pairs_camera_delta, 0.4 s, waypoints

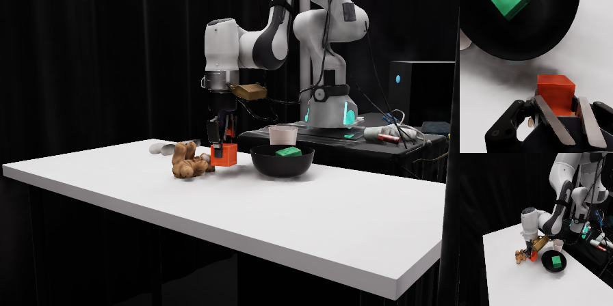R -19 -2 1376, 0 99 17, -40 15 -90, 48. Camera 325, -1 -98 -19

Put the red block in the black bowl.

position x=+8 y=-11 z=+10 rotation rx=+1.8 ry=-0.3 rz=-0.4 grip=-40
